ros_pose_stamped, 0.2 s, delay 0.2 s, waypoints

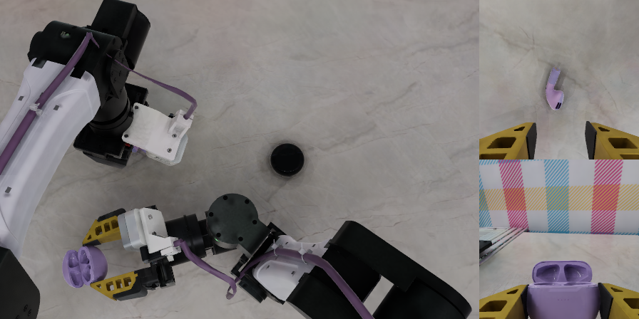R 268 165 93, -18 98 6, 98 18 -1, 49. L 443 137 40, -2 4 -100, -93 37 3, 35. Camera 180 -3 780, 28 -3 -96, -10 -100 0
right_pose: {position: {x: 0.2682, y: 0.1652, z: 0.0927}, orientation: {x: -0.444, y: -0.523, z: -0.463, w: 0.561}}
right_gripper: {position: 0.0488}
left_pose: {position: {x: 0.4431, y: 0.1372, z: 0.0404}, orientation: {x: -0.563, y: 0.826, z: 0.022, w: 0.003}}
left_gripper: {position: 0.0353}

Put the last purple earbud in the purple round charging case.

right_pose: {position: {x: 0.2681, y: 0.1650, z: 0.0927}, orientation: {x: -0.440, y: -0.522, z: -0.464, w: 0.565}}
right_gripper: {position: 0.0075}
left_pose: {position: {x: 0.4450, y: 0.1289, z: 0.0389}, orientation: {x: -0.566, y: 0.825, z: 0.005, w: -0.005}}
left_gripper: {position: 0.0360}
